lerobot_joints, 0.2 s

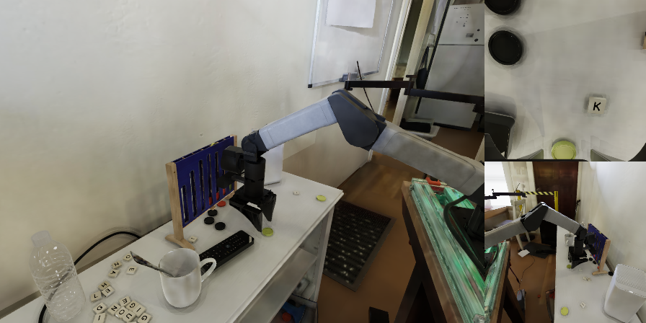R joints -5 160 130 -58 0 8, 474 -33 28, 4 0 -100, -22 -98 0, 56. Camera 318 567 504, 32 -85 -41, -94 -35 0
{"j1.pos": -4.7, "j2.pos": 160.1, "j3.pos": 129.7, "j4.pos": -57.7, "j5.pos": 0.0, "j6.pos": 8.0, "grip.pos": 76}

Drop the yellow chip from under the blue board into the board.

{"j1.pos": -4.3, "j2.pos": 162.1, "j3.pos": 129.0, "j4.pos": -57.0, "j5.pos": -0.1, "j6.pos": 8.4, "grip.pos": 76}
